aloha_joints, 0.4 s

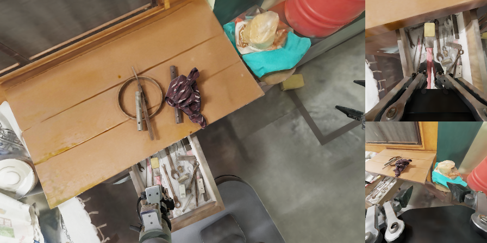R joints -137 54 111 122 55 -31 -48, 293 -464 215, 75 29 -60, 35 -94 -1, 88. L joints -19 -41 90 -137 -115 4 -68, 310 105 -7, 41 -13 -90, -30 -95 0, 14. Camera 358 -12 751, 15 -8 -99, -49 -87 0
[-0.332, -0.721, 1.566, -2.388, -2.007, 0.064, -1.180, 0.16, -2.396, 0.935, 1.938, 2.121, 0.952, -0.536, -0.843, 1.00]

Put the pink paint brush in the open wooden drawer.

[-0.123, -0.758, 1.597, -2.235, -1.805, 0.010, -1.121, 0.00, -2.396, 0.935, 1.938, 2.121, 0.952, -0.536, -0.843, 1.00]
